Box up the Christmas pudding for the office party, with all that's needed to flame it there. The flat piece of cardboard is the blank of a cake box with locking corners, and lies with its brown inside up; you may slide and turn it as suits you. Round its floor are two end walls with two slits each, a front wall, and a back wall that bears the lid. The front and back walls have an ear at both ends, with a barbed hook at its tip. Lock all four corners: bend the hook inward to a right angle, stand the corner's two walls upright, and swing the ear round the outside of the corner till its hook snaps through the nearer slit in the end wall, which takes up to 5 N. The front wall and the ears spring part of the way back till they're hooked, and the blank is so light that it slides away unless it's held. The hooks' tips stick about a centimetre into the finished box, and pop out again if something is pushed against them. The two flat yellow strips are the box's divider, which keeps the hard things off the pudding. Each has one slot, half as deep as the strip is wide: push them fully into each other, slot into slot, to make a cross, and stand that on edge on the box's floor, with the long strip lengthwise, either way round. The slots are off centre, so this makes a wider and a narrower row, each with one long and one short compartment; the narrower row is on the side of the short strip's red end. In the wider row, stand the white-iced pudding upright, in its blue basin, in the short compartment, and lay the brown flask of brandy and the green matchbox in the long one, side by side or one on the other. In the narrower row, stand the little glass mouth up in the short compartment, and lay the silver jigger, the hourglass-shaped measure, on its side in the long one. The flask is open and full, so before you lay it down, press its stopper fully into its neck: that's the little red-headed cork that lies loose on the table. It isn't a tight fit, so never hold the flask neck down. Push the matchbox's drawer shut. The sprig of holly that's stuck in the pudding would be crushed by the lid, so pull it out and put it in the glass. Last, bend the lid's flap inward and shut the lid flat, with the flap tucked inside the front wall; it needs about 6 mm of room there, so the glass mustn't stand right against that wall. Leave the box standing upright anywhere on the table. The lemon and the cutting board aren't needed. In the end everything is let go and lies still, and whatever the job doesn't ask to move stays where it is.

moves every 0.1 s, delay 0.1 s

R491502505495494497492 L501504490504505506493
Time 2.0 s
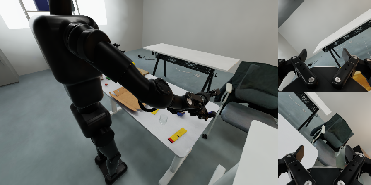C535 R613598395567523570562430464088e517554329 L460574575565493576436442550088e388554476

R482503509490489493493 L503509480508509511493
R479503510489487491488 L501511477509511513488
R478504510489487492492 L501511476509511514492
R477504510489487492487 L501510475509511514488
R476502511489487492491 L501510475509511514492
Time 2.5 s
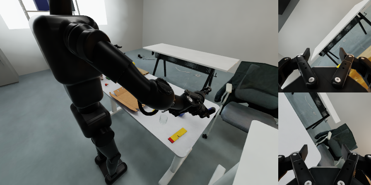C535 R603599400555528578557418489073e518553325 L463579564578499563458424550073e381553476

R476502511489487492487 L501510474509510514488
R475502512489487492492 L501510473509510513492
R475503512489487492488 L502511472509511513488
R474502512489487492491 L501511473509511514492
R475501512489487492487 L502510472509511514488
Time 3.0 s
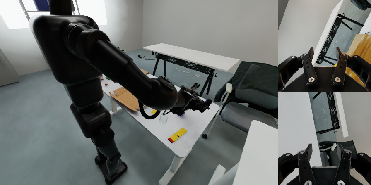C535 R591601406542536583544412516057e519549320 L464584551587509549485411543058e373550476

R474501513489486492491 L502510472509511513492
R474501513489486492488 L502510472509511513488
R475500513489487492492 L501511472509511514492
R475500513490487491488 L502510472509511514488
R475501514490486491491 L502510472509511513492
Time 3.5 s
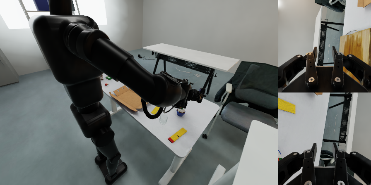C535 R576602413527549583521413545036e521544318 L467590534591527531519405527039e366543478

R475502513489487492487 L502509472509511513488
R476500513489487492491 L503509473509511513492
R476500513489486492488 L503508474510511513488
R478501513489487492492 L503508474510511513492
R478501512490487492489 L503508475509511513489
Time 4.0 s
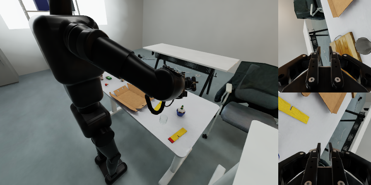C535 R563604419516563576495424564018e523540320 L468596520587545519545411505021e364538479

R478501513490486492493 L503508476509511513492
R479503512489486492493 L503507477509511513491
R480502513490486492500 L504507477509512512494
R481503512490486492494 L504507479509512512490
R482503511489486492500 L504508480509511513494
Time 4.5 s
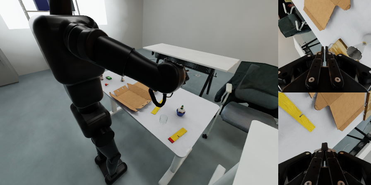C535 R553607423509575565467441573001e526537326 L469602508576564511565426480003e366534482

R483504510489486492500 L505508480509511512500
R485504510490486492500 L506507480509512512500
R487505508490486492500 L505508481508512512500
R489506507490487492500 L505507483508512512500
R492507505489487492500 L504508486509512513500
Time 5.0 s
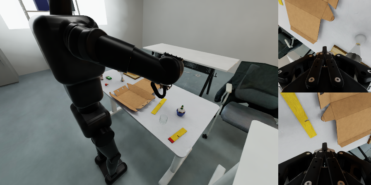C535 R546610427507585552443460572000e528536335 L469607500562578509574446459000e372533484

R494508505489486492500e504488526 L505508487509512512500
R497510504491489493500e502489523 L505507489508511511500e525492506
R500510503494492494500 L504506492506509509500e524488506
R499511502495494496500 L505502498506507507500
R499507501497496498500 L504501499503504504500
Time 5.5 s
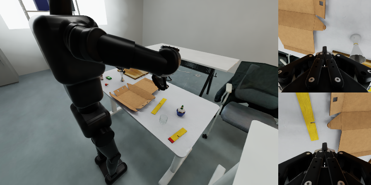C535 R543615428509592539425481564000e529533346 L470612494545589511573470439000e383531487

R499502501 L502503498502503503500
L500507499503503503500e512490503
Re502492503 L501508499503504503500e515487503
Re502491504 L503504501503504503500
R502498500 L503504500503503503500
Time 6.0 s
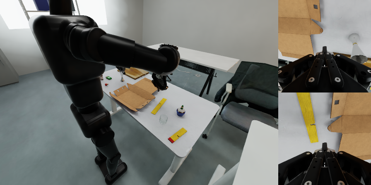C535 R543617428509593536423484562000e529532348 L470615494538591513570480432000e390528488

L501505499502502503500
L501503499e508493501
Le506492501
L502498501
L502499500
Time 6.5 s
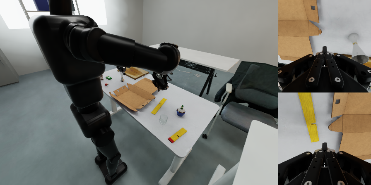C535 R543617428510593536423484562000e529531348 L470616494536592514569484430000e393526488

hold
hold
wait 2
R501515501 L500515501
R501530502 L500530501
R500531500 L498531499
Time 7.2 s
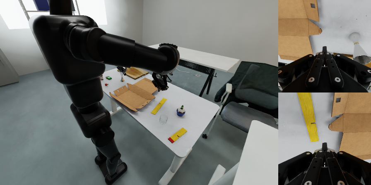C535 R544620429510592537423484561000e528532349 L471620494536592514569483430000e394528488

R499531501 L499530499
R501534502 L500534501e514513494
R499531500 L498531499e514510495
R497523501 L501521497
R497519502 L503517497
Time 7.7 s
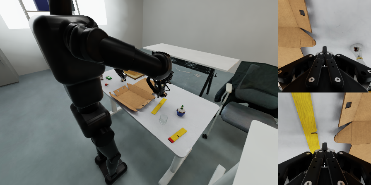C535 R544635430510592537423484561000e524541355 L471635495536592514569484430000e400535485

R495516503 L503516495
R493514504 L504513493
R490507506 L507507490
R489502507 L507502489
R488499508 L508499489
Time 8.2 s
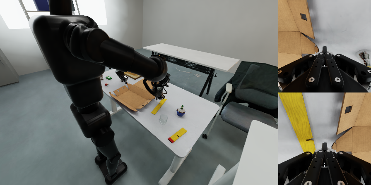C535 R542641431510593536423484562000e522544358 L473640492536592514569484430000e403539483

R487499509 L510497488
R491499506 L507498491
R496499503 L503499495e505496500
R502500489 L489500500499500500500e495493504
R505501477499500501500 L477500502499500501500
